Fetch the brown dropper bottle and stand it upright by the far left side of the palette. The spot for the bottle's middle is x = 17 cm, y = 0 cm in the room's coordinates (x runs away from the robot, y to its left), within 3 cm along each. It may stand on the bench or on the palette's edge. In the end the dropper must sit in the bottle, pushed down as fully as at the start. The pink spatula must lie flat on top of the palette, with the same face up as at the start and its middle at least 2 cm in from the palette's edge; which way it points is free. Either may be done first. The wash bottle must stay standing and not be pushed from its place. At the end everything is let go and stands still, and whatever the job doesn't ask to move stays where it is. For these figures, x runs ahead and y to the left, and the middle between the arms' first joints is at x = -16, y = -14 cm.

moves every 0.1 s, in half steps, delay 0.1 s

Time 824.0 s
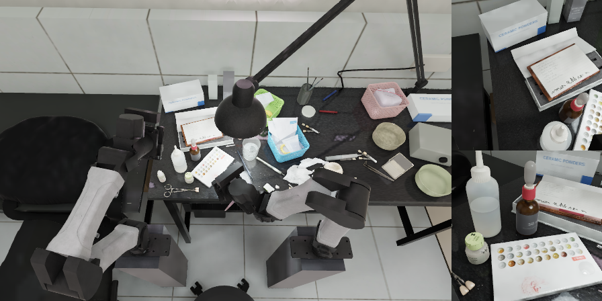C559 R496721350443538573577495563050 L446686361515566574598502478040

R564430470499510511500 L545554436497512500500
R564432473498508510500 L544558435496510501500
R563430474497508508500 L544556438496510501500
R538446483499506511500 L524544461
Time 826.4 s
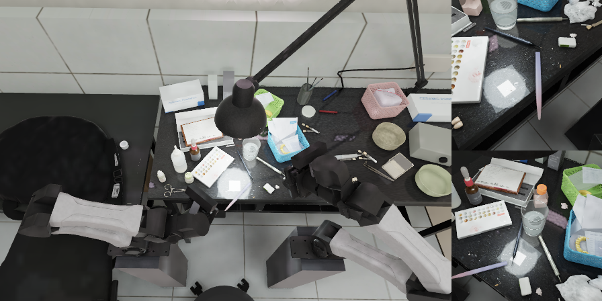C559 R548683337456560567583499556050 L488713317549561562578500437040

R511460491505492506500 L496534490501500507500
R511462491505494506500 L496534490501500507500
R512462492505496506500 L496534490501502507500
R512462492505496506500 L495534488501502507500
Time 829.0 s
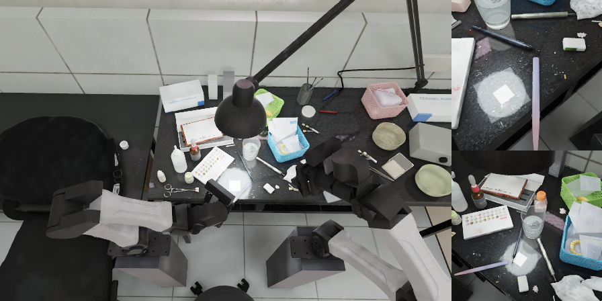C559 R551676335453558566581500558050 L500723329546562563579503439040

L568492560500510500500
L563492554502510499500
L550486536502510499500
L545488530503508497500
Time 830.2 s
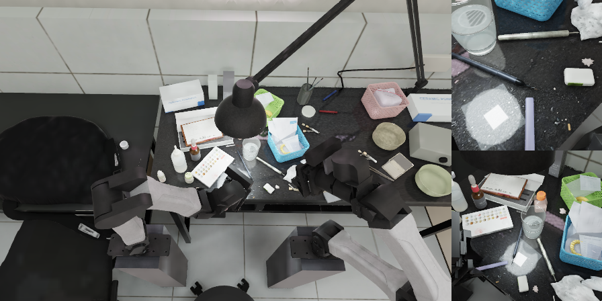C559 R551676335453558566581500558050 L513728341548563561577503436040

L520502520
L514502519
L500500500500500500500
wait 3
L501494502
L502486506
L506486510
L512484514
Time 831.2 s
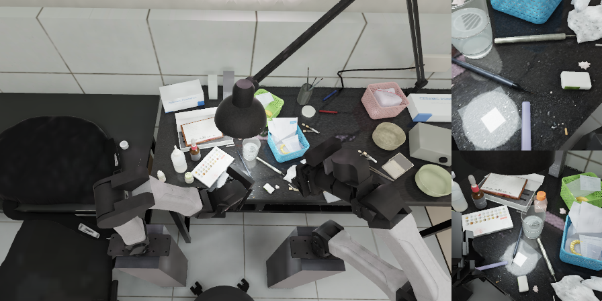C559 R551676335453558566581500558050 L513728341549563561577502436040

L517482517
L519482518
L523484523
L526486527
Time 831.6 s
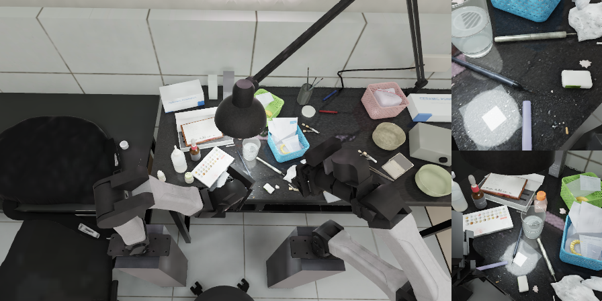C559 R551676335453558566581500558050 L513728341548564560576503436040

L525486526
L521486527
L517488525
L517488525
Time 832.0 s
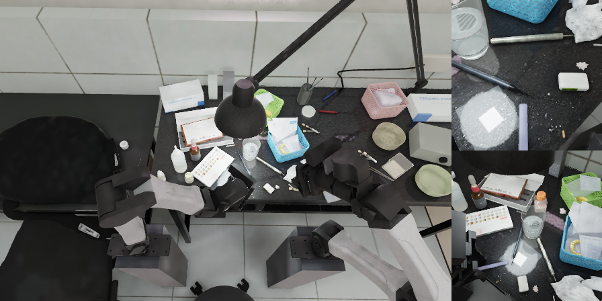C559 R551676335453558566581500558050 L515728341549564559576502435040

L517488525
L517488525
L511488519
L508490506
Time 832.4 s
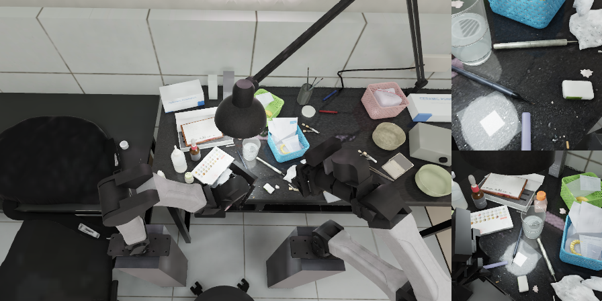C559 R551676335453558566581500558050 L516728344548564560577502436040

L507490502
L506492500
L502496499
L502496499
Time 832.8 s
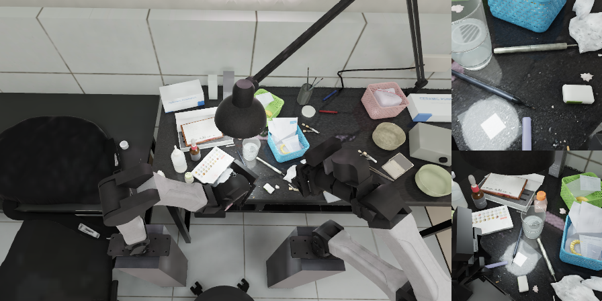C559 R551676335453558566581500558050 L516727344549563560576503436040

L502496499
L502496499
L502496499
L502496499
L502496499
L502496499
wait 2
L502500499
L502504499
L502508499
L500512497
L497516497
L495522497
L492526497
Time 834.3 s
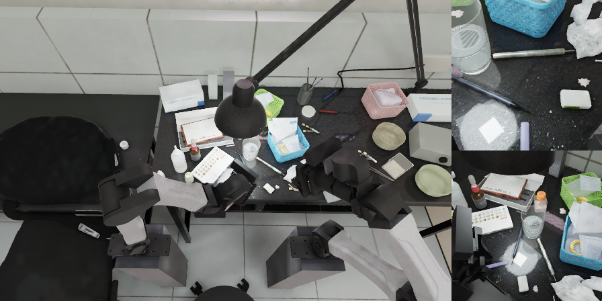C559 R551676335453558566581500558050 L518726345550561561577501436040

L490528495498500507500
L489528494498500507500
L488528495498500507500
L488526495498500507500
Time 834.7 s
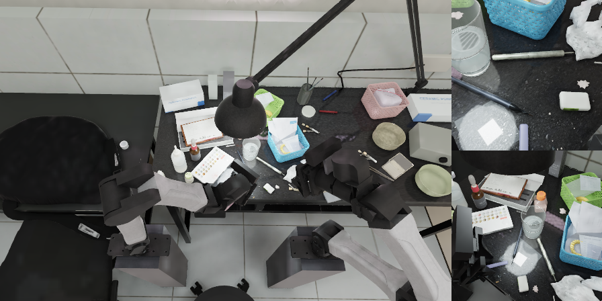C559 R551676335453558566581500558050 L518726345551561561577501436040

L488526495498500507500
L488524495498500507500
L488518495
L489514496
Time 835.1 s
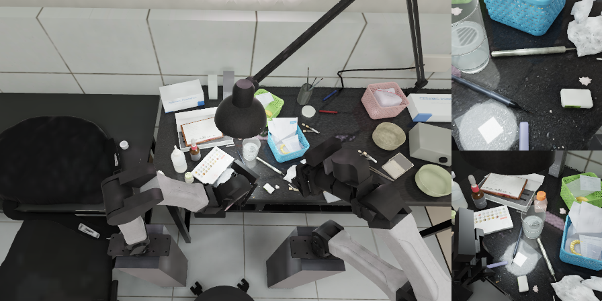C559 R551676335453558566581500558050 L518728345550562561576502436040

L489510496
L490508498
L490508498
L490508498
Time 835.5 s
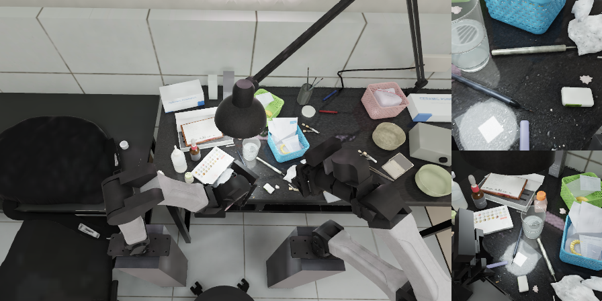C559 R551676335453558566581500558050 L518728345550562561576502436040

L490508498
L490508498
L492508497
L492508497
L490508498
L490508498
L490508498
L492506497
L492502497
L490502498500498503460
L493502498500498503460
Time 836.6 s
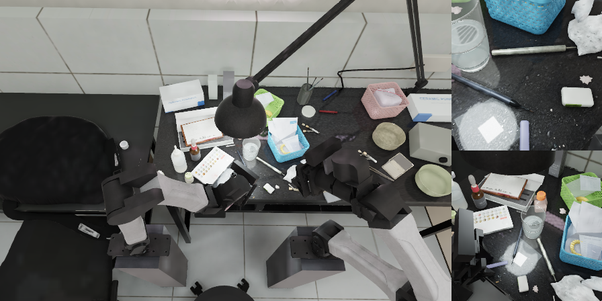C559 R551676335453558566581500558050 L518728345550562561577502436025

L493502498500500503475
L495502497500500503493
L495502497498500504493
L495502497498500504493
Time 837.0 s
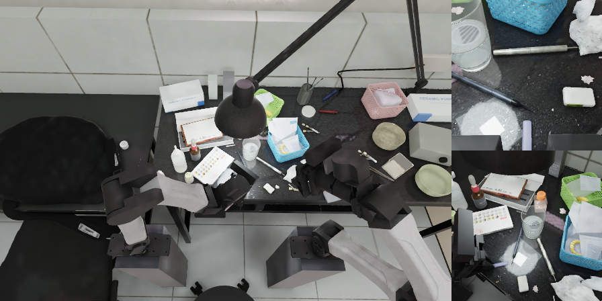C559 R551676335453558566581500558050 L517728345549562561577502436007

L495486497501502502493
L497472497503504497493
L502454499506506495493
L507434499508506491493
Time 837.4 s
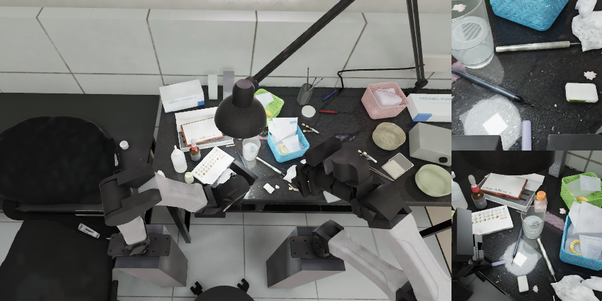C559 R551676335453558566581500558050 L515728344547563561576505436007

L514436501508504488493
L521444503507504486493
L522458504505502488493
L521462503504502489493
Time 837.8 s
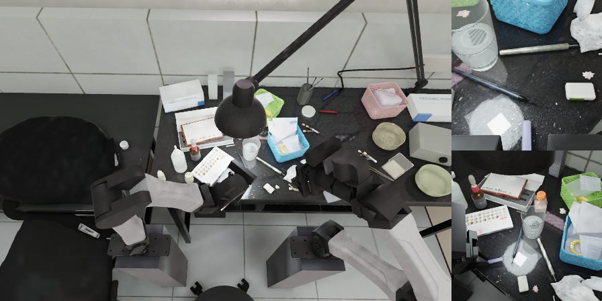C559 R551676335453558566581500558050 L514725344548563561576506435007

L522460504505502488493
L524460506504502486493
L522462504504502486493
L522470504504502489493
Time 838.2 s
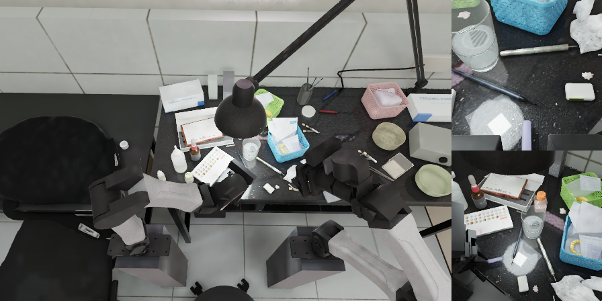C559 R551676335453558566581500558050 L514723344549561562576505435007

L518478503502502493493
L514486501
L511490501
L506496500
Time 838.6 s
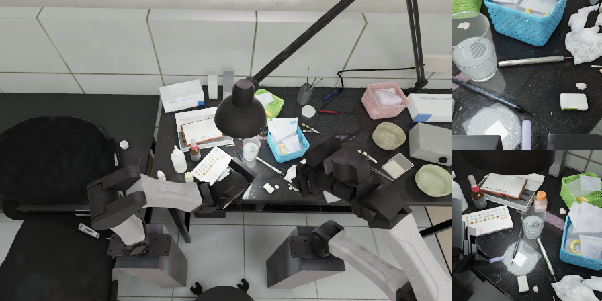C559 R551676335453558566581500558050 L516721345551559562576503435007

hold
hold
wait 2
L481498503
L461494507
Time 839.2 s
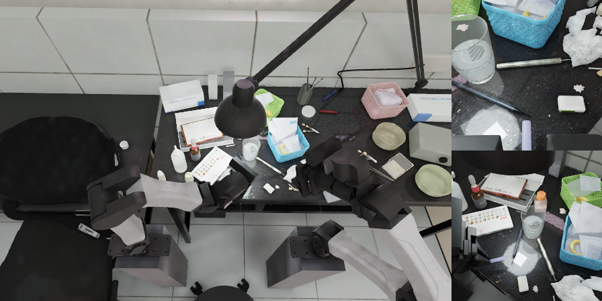C559 R551676335453558566581500558050 L517720344552559562575503434007

L435494517
L406508526495496507493
L415530518495496512493
L422536523493498514493
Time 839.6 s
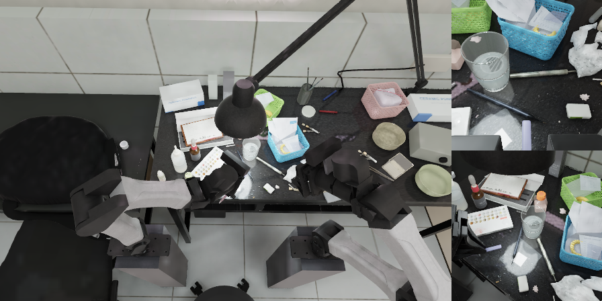C559 R551676335453558566581500558050 L509713349553556564577501436007

L421536531492500512493
L415536540492500512493
L422538547492502512493
L435544544492504512493
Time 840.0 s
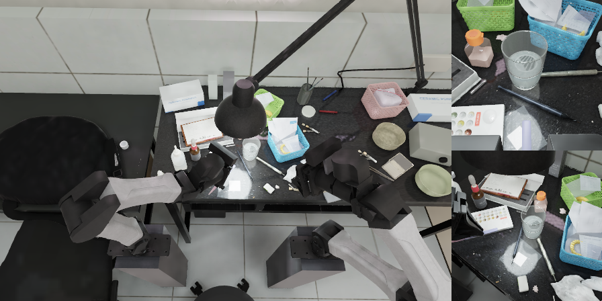C559 R551676335453558566581500558050 L500713358551557565578501437007

L444546536491504511493
L458550531491504511493
L467554526489504512493
L473552524489504509493
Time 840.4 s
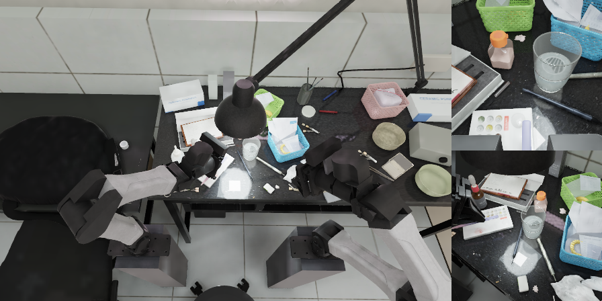C559 R551676335453558566581500558050 L494716365550559564578502437007

L480538520492502507493
L487532519494502505493
L490532516495500504493
L490534519495500504493
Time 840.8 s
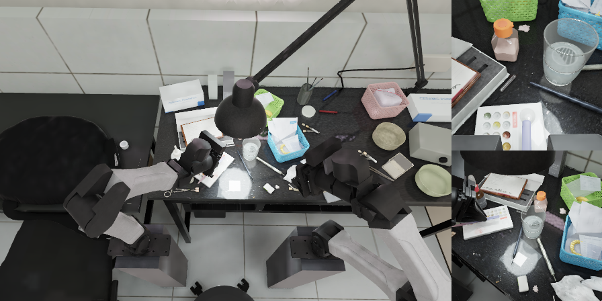C559 R551676335453558566581500558050 L492719367551560562576502435007

L488532513494498505493
L487536509494498505493
L490534506495498504493
L488534505495496504493
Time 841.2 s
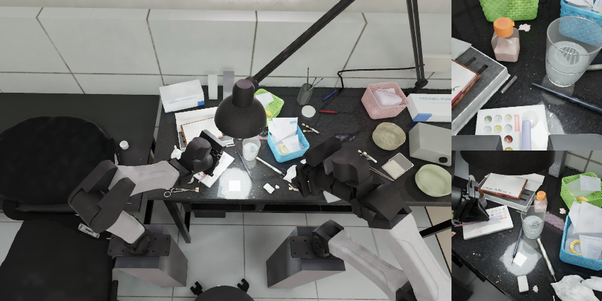C559 R551676335453558566581500558050 L493720369551559562576502435007

L484538500492496507493
L483538499492496507493
L483536499492496507493
L482534500492496507493
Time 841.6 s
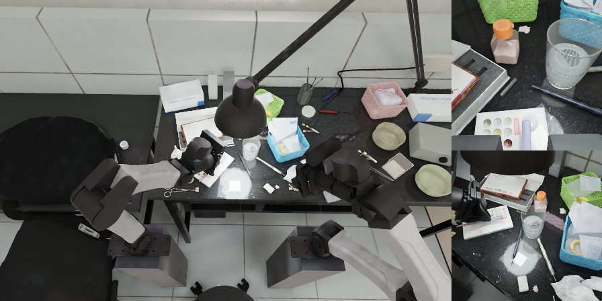C559 R551676335453558566581500558050 L493720369552559562576502435007

L482534497492496507493
L480532499492496507493
L480532499494496505493
L485528498494496505493
L489522494495498504493
